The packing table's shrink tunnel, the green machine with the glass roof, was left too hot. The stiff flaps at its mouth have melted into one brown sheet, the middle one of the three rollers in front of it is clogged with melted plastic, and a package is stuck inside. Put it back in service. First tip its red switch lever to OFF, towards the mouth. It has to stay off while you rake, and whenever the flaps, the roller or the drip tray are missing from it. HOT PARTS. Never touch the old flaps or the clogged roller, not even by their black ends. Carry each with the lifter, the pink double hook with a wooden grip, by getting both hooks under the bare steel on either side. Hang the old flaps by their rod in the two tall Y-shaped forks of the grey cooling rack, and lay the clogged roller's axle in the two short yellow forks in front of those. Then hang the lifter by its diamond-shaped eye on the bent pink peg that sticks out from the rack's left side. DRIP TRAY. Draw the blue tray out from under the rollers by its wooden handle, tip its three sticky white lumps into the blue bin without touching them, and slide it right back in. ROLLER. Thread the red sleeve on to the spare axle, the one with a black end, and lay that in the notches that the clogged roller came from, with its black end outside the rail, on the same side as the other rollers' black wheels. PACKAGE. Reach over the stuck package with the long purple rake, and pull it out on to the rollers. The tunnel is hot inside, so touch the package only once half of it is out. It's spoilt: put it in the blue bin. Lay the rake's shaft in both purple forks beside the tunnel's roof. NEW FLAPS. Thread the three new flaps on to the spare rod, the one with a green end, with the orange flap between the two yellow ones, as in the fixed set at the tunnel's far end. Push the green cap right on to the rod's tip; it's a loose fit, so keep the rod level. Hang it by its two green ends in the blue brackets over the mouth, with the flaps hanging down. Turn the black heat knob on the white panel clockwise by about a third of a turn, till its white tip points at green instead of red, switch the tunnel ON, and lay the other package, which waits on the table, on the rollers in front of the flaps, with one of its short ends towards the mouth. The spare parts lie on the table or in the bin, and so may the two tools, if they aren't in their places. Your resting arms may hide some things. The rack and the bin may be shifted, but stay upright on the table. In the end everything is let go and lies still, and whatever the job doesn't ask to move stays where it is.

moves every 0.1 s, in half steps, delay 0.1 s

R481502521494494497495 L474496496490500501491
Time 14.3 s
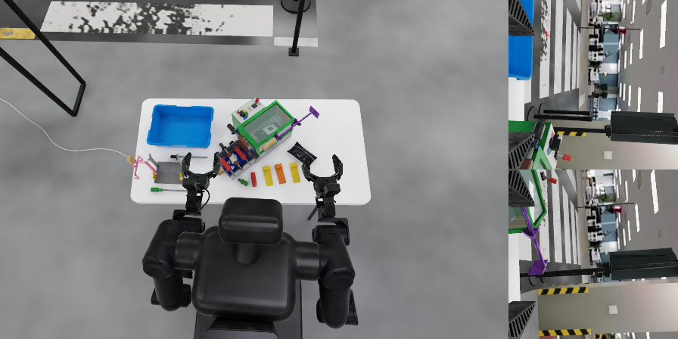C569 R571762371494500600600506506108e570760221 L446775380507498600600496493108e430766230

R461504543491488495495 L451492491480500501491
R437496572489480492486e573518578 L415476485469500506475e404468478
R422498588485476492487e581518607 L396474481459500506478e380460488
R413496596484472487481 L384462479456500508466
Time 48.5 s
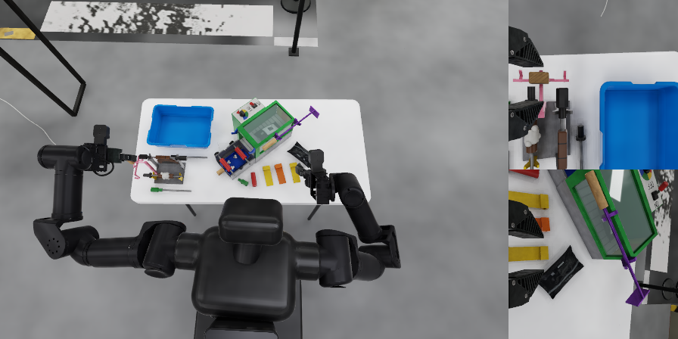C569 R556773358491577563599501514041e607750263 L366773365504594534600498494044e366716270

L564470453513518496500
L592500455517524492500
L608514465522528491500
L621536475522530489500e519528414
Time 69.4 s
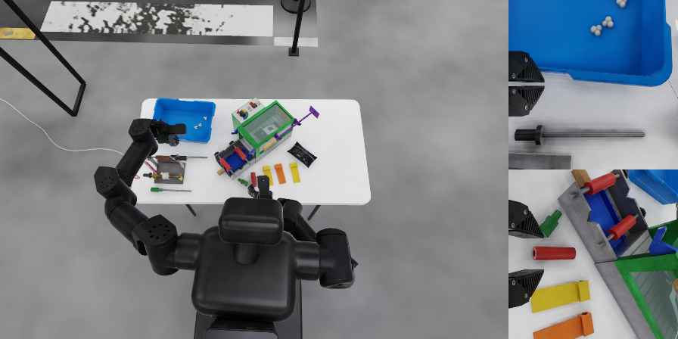C569 R505813347482576562598512514041e577768252 L401815406502597522500523403004e389727313

L494506469471498520509
L489508464464498525508
L489508462462498527512
L487508462464498527509
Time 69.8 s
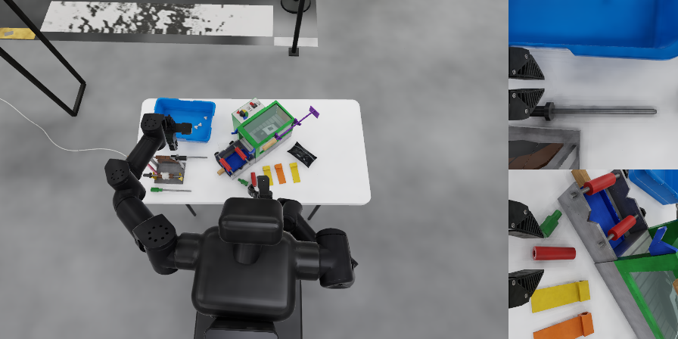C569 R505813347482576562598512514041e577768252 L400817398486599498498498400014e398727320

L485508465470498524510
L488508472473498518506
L490504484484498510500
L493500495495498505500
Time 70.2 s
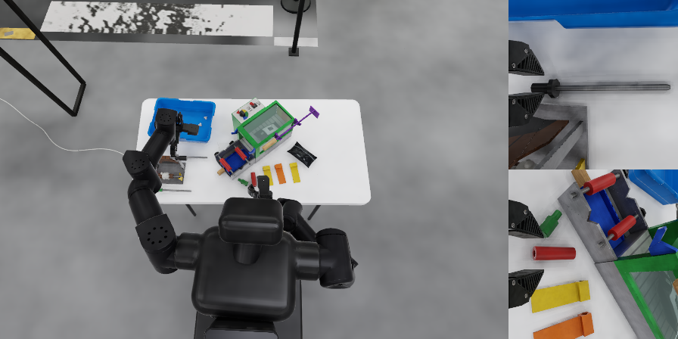C569 R505813347482576562598512514041e577768252 L399818393474595481500480402023e408727327

L492498497
hold
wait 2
R494516511 L497510495
R491534523 L493520495
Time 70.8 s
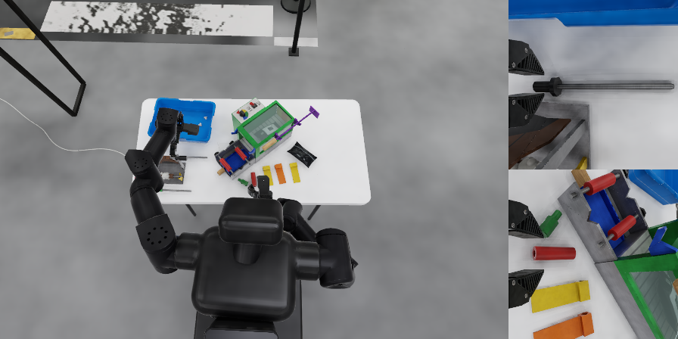C569 R505814348482576562598512514041e576768253 L398818393473594480501480402023e410727328

R488538529 L491528493
R488536527500502500500 L493528491
R490528525 L495524491
R491524519 L497522492
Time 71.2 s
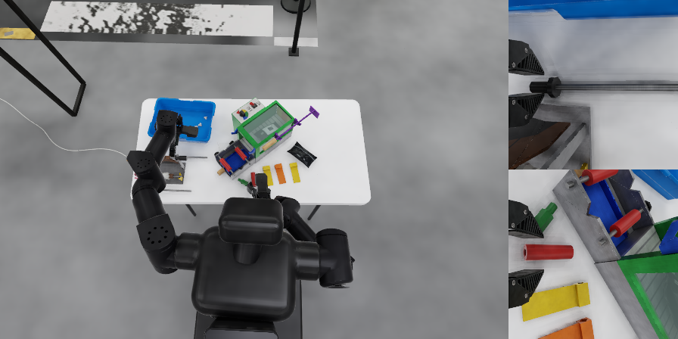C569 R503822353483577562598512513041e574769256 L396823392472594480501480402023e412729328

R494514515e503498519 L499518494
R494510511e508498517 L501514494
R497506506502498500460 L503508496500500498477
R500502502500500500460 L502504498500500498477
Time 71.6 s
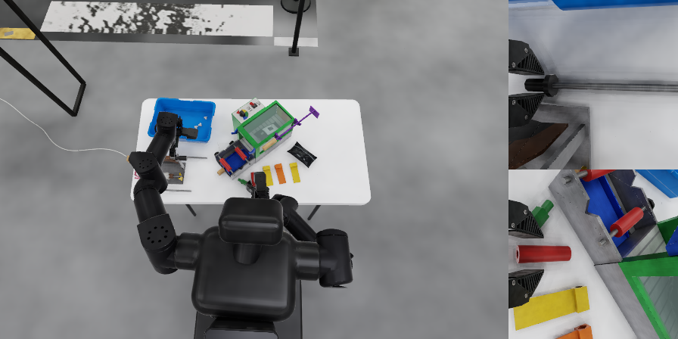C569 R502824356482576563598512513032e574769259 L395825391473594480501480402017e413730328

R500500500500500500468 L500502498500498500484
R500500500500500500478 L500502498500498500484
R498500500500500500478 L502502498500500500485
R498500500500500500478
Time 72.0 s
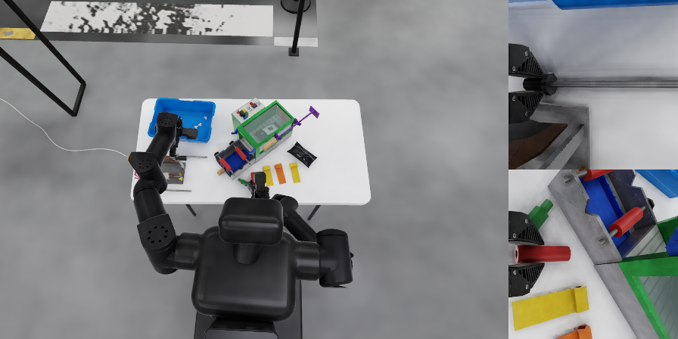C569 R502824356483576563598512513023e574769259 L395825391473594480501480402017e412730328

hold
hold
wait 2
R501476494 L507480507
R504450488500498500490 L512456514
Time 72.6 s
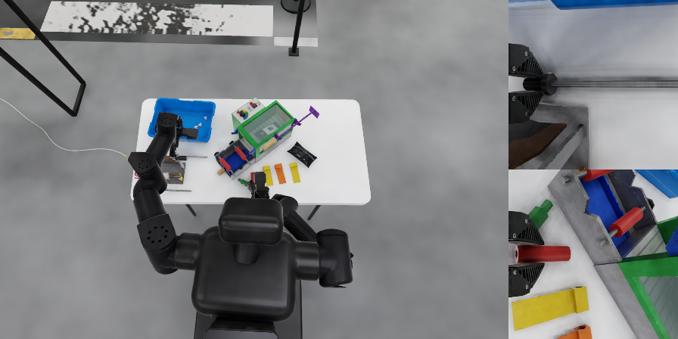C569 R502823355483577562598512513023e576768259 L396825391473594480501479402017e412729328

R508436489499484506490 L523434526
R516442488497472508490 L528426530
R529448494497462508490 L562424533
R525448494497454510490 L584422535
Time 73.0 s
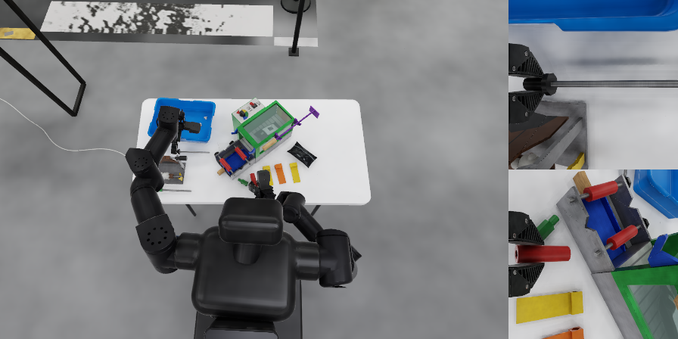C569 R502814351470577556595517527023e583765261 L401814394473594479502479402017e410726329

R533450495497450508490 L608428522507508497490
R533450495497450508490 L612436506509512495490
R535450497497450508490 L611452476513522494490
R531452494495450509490 L609462457517528492490
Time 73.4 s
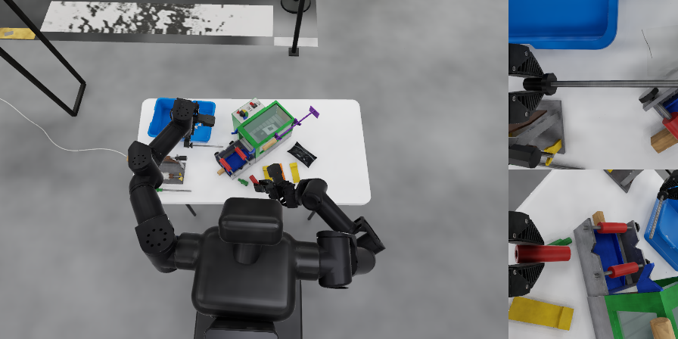C569 R506804346443576533574528562023e601753271 L424800395474595486494484401017e408722329

R533454495495452509490 L607474435518534490490e441482473
R535456497495452507490 L606480427518536488490e451480477
R529462494495456505490 L595480421518534490490
R525466498497462506490 L589482416515532492490
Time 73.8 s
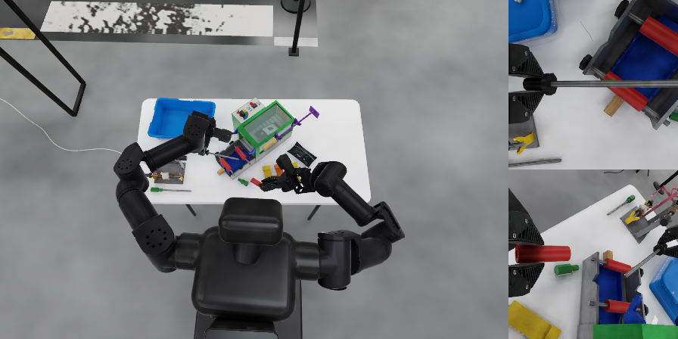C569 R511795343431572506546537581023e611741280 L445796381480598504472498404017e398721324

R514482500499480504490 L566490421511524494490
R509494505 L545496428509518495490
L518498462505508497490e488488496
L508498487e495484503
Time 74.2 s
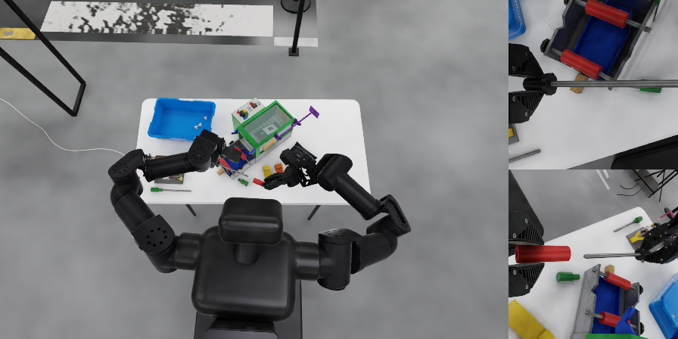C569 R513793343429571500538538584023e613737283 L455796367485598511459504409017e395721321

L497492508
L497496506
L497498504
L497496504
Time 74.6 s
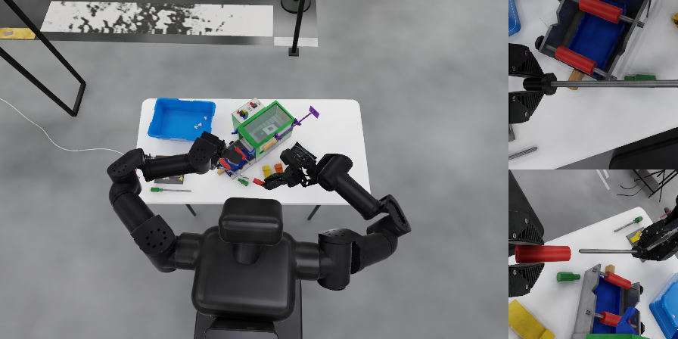C569 R513793343429571500538538584023e613737283 L455795368484598512459504409017e394720321

L499496504
hold
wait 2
R488496502498498498490
R477492507
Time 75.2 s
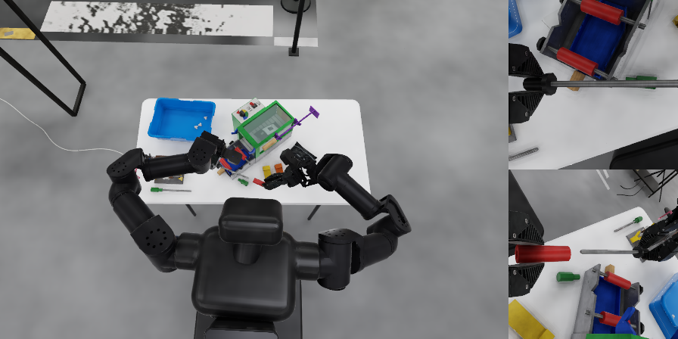C569 R513793343430571499538538584023e612737284 L455795368484598512460505409017e394720321

R472492510
R478498509
R483500508
R485500508
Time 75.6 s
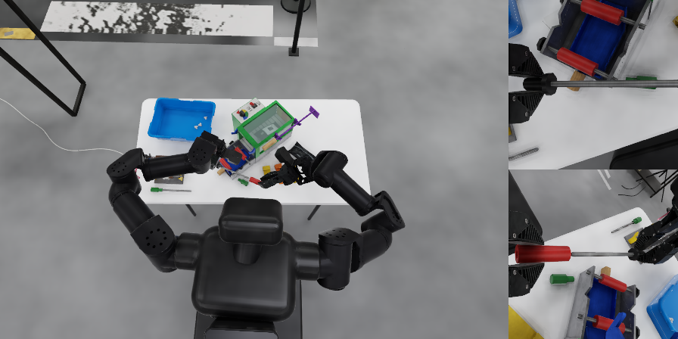C569 R508792345430571499537538585023e609739288 L455795368484598512460505409017e394719321

R478500511
R472502512
R457500518
R446500522
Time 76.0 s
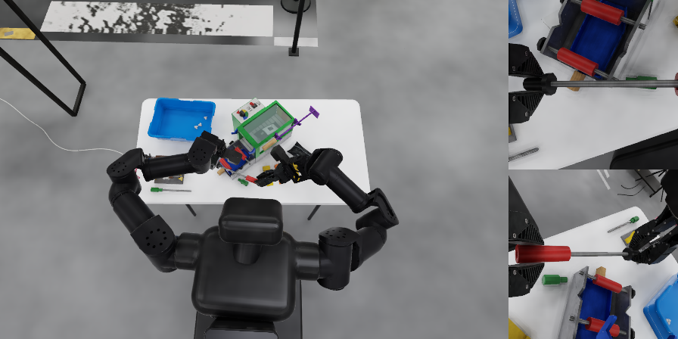C569 R503792347430572499538538585023e604741292 L455795368484598512460505409017e394719321

R440500525
R440500525
R440500525
R442500526
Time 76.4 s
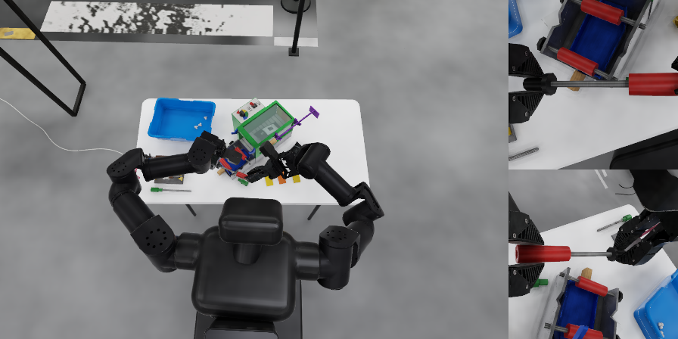C569 R491792352430571499538538585023e595744299 L455795368484598512460505409017e394719321

R448500523e460494539
R455500520e469490534
R469500516
R476500511
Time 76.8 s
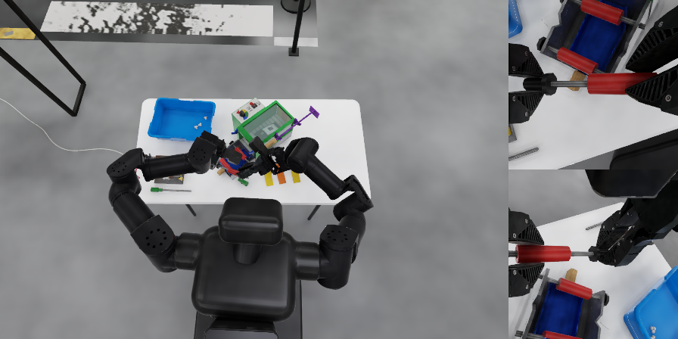C569 R483792356430572499537538585023e588744305 L455795368484598512460505409017e394719321

R487500504500500500518
R494500501500500500518
R498500500500500500516
R500500500500500500508
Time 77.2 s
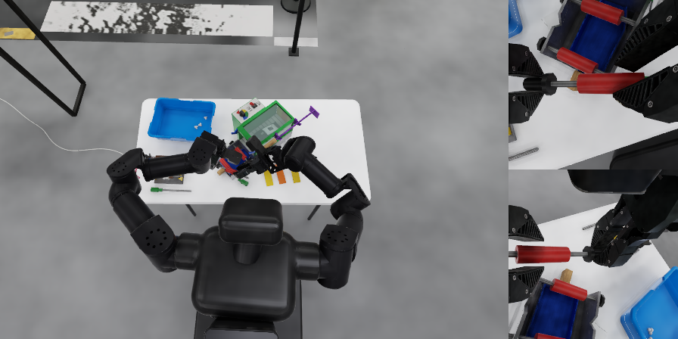C569 R481792357430572499538538585037e586744306 L455795368484598512460505409017e394719321

hold
hold
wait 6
R520478501 L506508527502512500490
R540458500 L510514554502524500490
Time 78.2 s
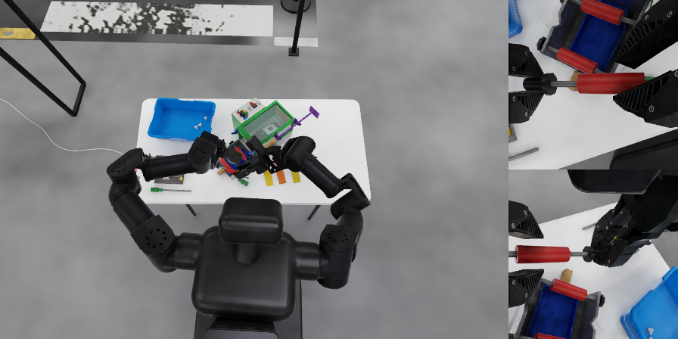C569 R482792356430572499537538585039e587744306 L455795369485598512458505409017e395719322

R560446507500504498500 L512520583502532500490
R566448508501508494500 L513524601504536499490
R569472512500518486500e533476499 L509530606504536499490
R571492512497528481500e525482498 L503536606502534500490
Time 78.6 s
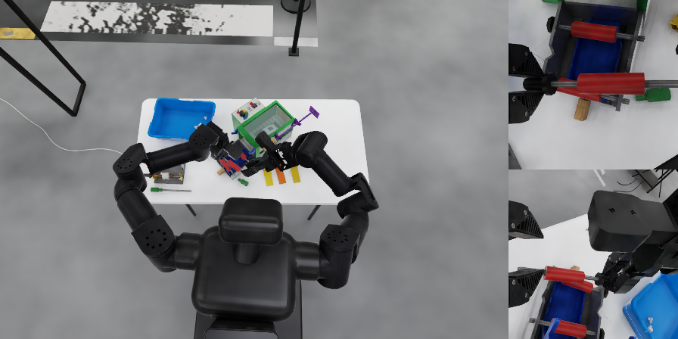C569 R494782357433575502544537582040e592741305 L459801388490598519434508425017e401719326

R579518514494536473500 L497534589502528500490
R577530513492540471500 L493530574502522500490
R574536509490542470507 L492516541500510500490
R578540507491544468507e537468495 L494504515
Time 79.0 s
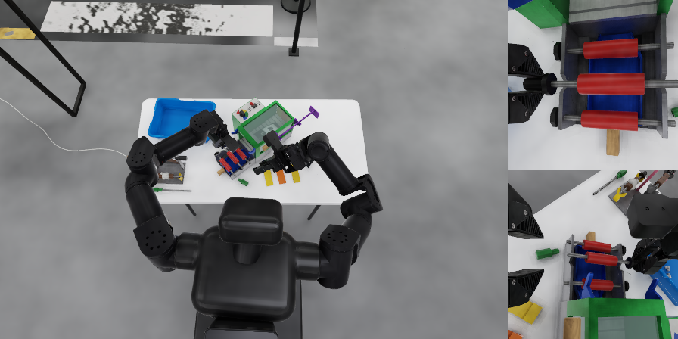C569 R509786359452586515571529565041e596738304 L460807402494598521423509437017e409719330

R580542508491542468508e537466497
R580540508491540466505
R574536505491540468505
R574536505491540468500
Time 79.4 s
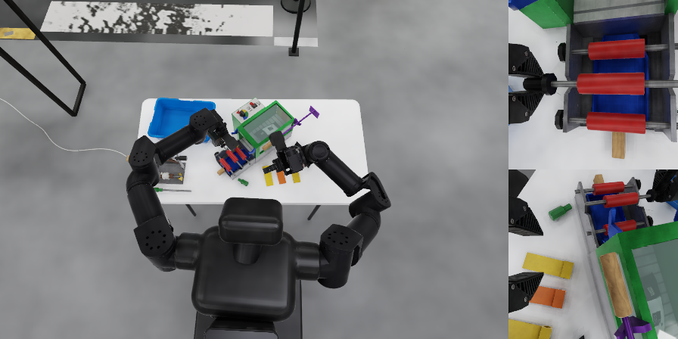C569 R522793361474595520590516541048e600735304 L459807403494598521423509437017e410719331

R566532504494534475500
R552528504495530479500
R530516500496516487500e507482507
R509508495497504495500e509480509
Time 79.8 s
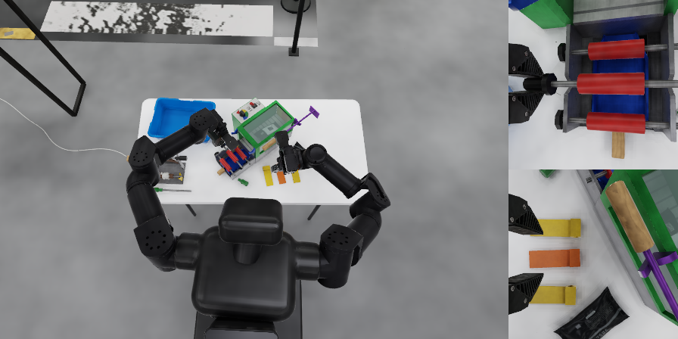C569 R534799362495598519598501519050e600735303 L459807403494598521423509437017e410719331

R508498501
hold
hold
hold
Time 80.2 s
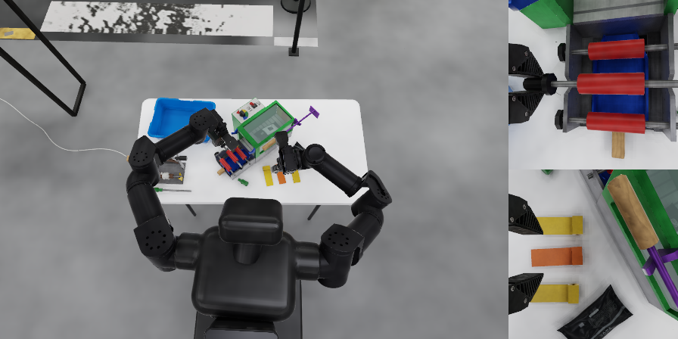C569 R535798362496598519598500519050e601733304 L459807403494598521423509437017e410719331

L502518500
L502534500
L500538498
L498532498
L498520500
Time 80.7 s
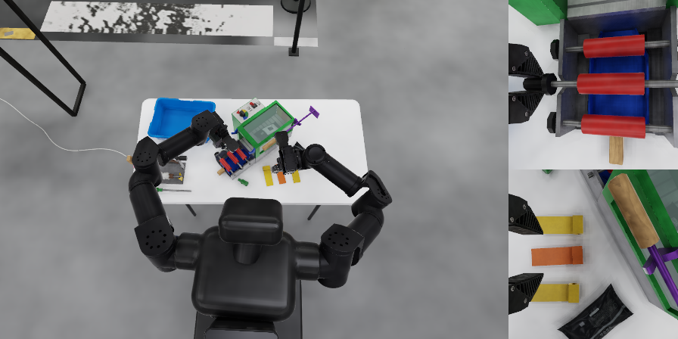C569 R535798362497598519598500519050e601733304 L460812403494598521423509437017e412721331

L498514500
L498510500498500500514
L500506500498500500515
L500502500500500500512
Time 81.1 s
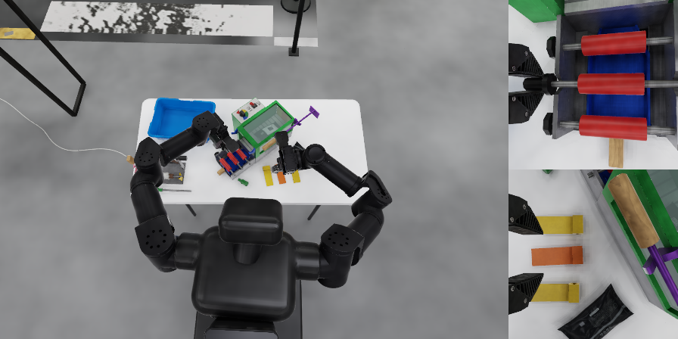C569 R535798362497598519598500519050e601733304 L460814403494598520423508437024e413722331

L500502498500500500506
hold
hold
hold
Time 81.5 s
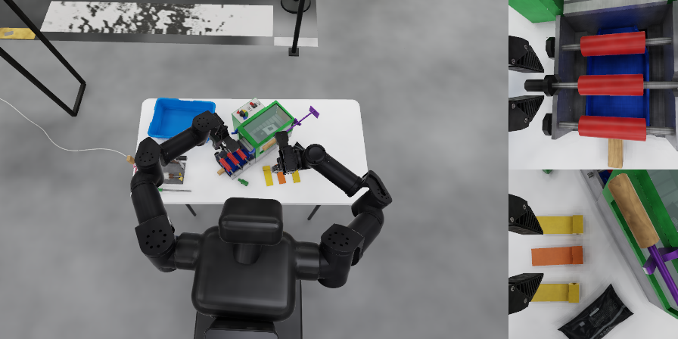C569 R535798362497598519598500519050e601733304 L460814403494598520423508437029e412721331

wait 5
L501474494
L504446488
L517430478504496488500
L529430470507492479500
L542440446511486463500
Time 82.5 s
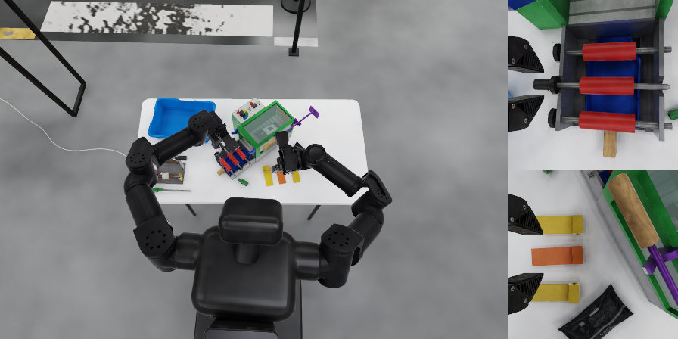C569 R535798362497598519598500519050e601733304 L461803399499598522426514434029e403719326

L559444428515480450500
L561448412514478443505
L566446411517480442505
L565450415517478442506
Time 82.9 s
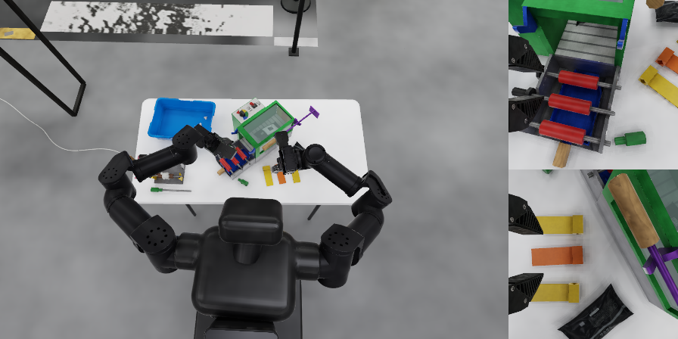C569 R535798362497598519598500519050e601733304 L473791385531587537451548427033e386721313

L567454419514478443500
L570462436514478443500e466530430
L572470450514478443500e480538441
L575484471515476442500
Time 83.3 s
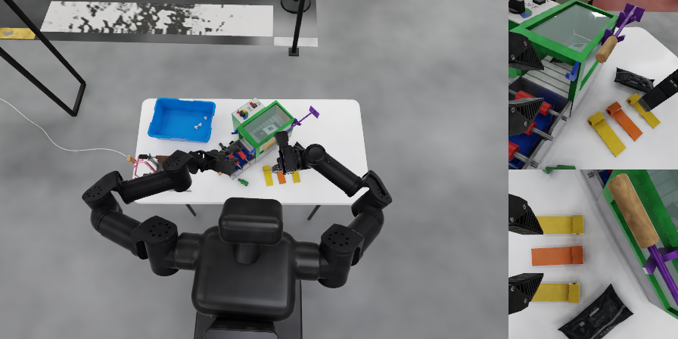C569 R535798362497598519598500519050e601733304 L487782374556563555489571430036e379727300

L577494487515476442500
L581504500512478445500
L577512511510480449500
L565510514508482457500
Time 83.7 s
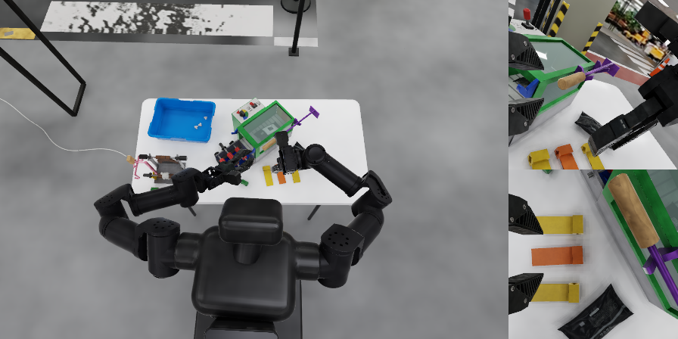C569 R535798362497598519598500519050e601733304 L503779375564530571530575441036e383739295

L549514511507486467500
L527508506503492482500
L508510501
hold
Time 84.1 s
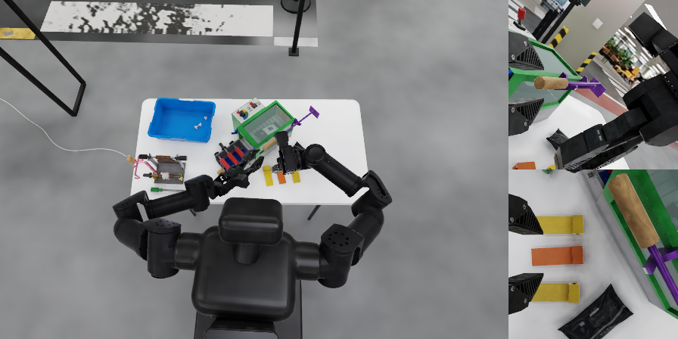C569 R535798362497598519598500519050e601733304 L509781376563519575544571445036e390748294

hold
hold
L514502516
L524504532
L529504539
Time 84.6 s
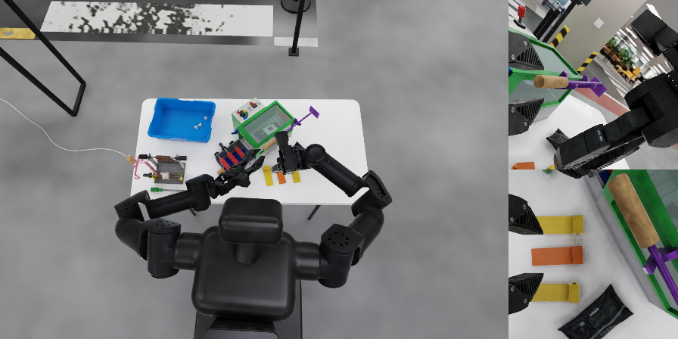C569 R535798362497598519598500519050e601733304 L511782379563519575545570445036e393750295

L527504538
L524504532
L520504527
L515502518
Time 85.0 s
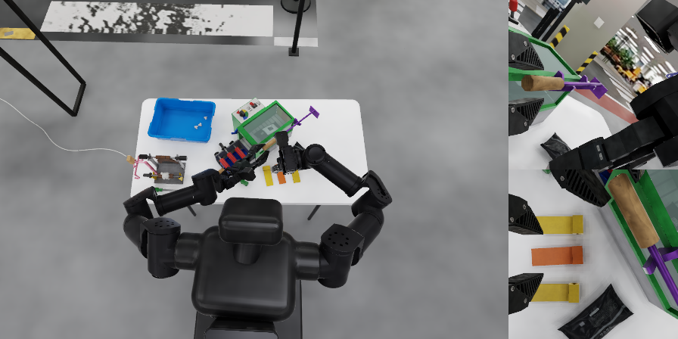C569 R535798362497598519598500519050e601733304 L516783385563519576545570445036e398752299

L510502512
L505500505500502500464
L504500501500502500464
L502498500500500500472
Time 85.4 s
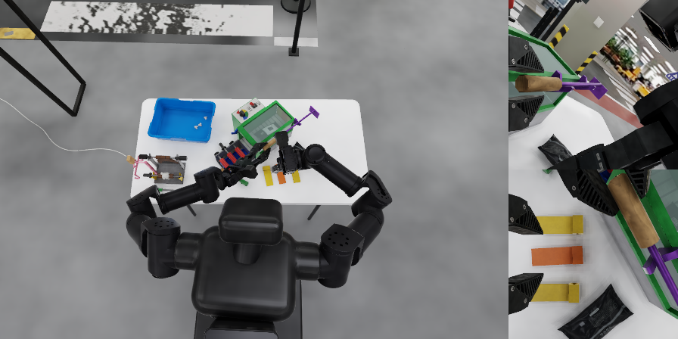C569 R535798362497598519598500519050e601733304 L517783387563519575545570445020e400753300

L502500500500500500482
L502500500500500500481
L500500500500500500481
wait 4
L496474497
L493450495
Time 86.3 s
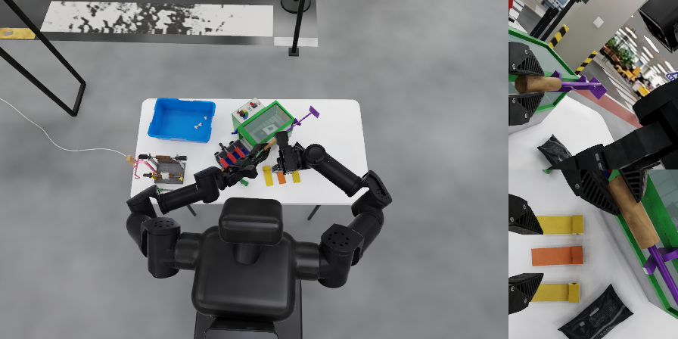C569 R535798362497598519598500519050e601733304 L517783386563520575545570444020e398751300

L480424485
L469414477
L446436468
L429460463
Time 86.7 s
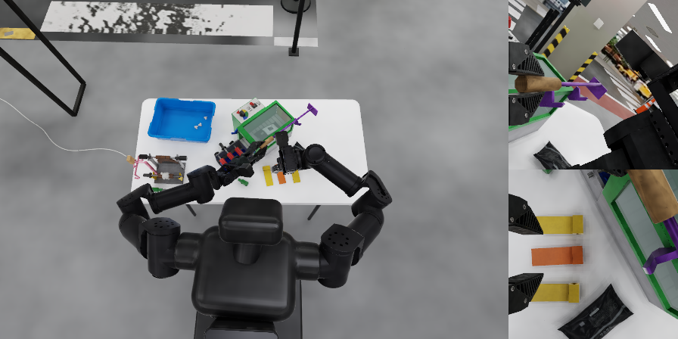C569 R535798362497598519598500519050e601733304 L511769382563519575545570445020e390745297

L404486453
L390492447
L383498444
L381500444
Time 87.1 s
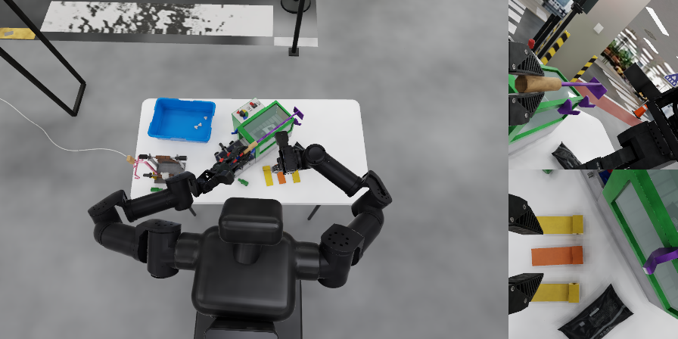C569 R535798362497598519598500519050e601733304 L492768374563519575545570445020e376732288

L383500444
L383504446
L381508444
L379510446
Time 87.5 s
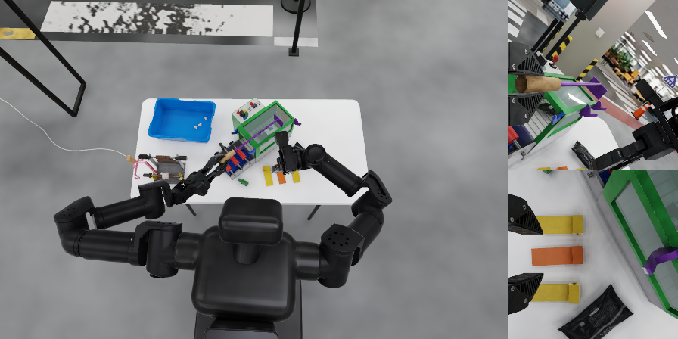C569 R535798362497598519598500519050e601733304 L465767362563518575546570445020e365707276

L379510444
L377510445
L381512446e506432503
L384510449e507448509
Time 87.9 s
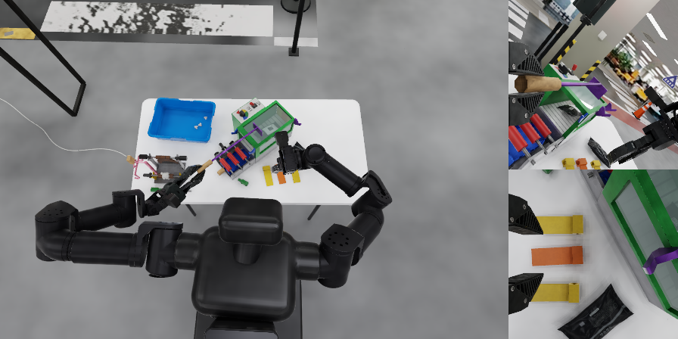C569 R535798362497598519598500519050e601733304 L441768351563517576546570446020e364692272

L417528461
L441542475
L473564488
L490582497
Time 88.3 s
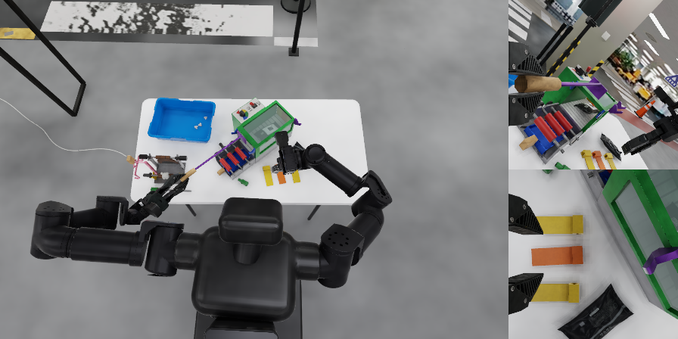C569 R535798362497598519598500519050e601733304 L428775345563519575545571445020e365692273

L502584500
L502578502
L500544502
L498514502
